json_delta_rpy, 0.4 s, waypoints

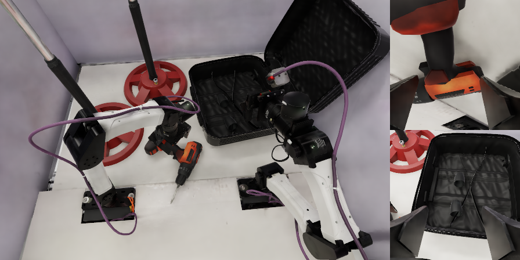R 207 -246 308, 92 25 -29, 25 -97 -3, 79. L 185 28 80, 14 9 -99, 75 -66 5, 89. Camera -200 -33 870, 49 -2 -87, -7 -100 -2

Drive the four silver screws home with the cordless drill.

{"right": {"position": {"x": 4.3, "y": 3.2, "z": 23.4}, "rotation": {"roll": -0.3, "pitch": -5.2, "yaw": 1.8}, "grip": 0.85}, "left": {"position": {"x": -4.8, "y": 11.2, "z": 0.0}, "rotation": {"roll": 1.8, "pitch": 1.9, "yaw": 0.9}, "grip": 0.95}}
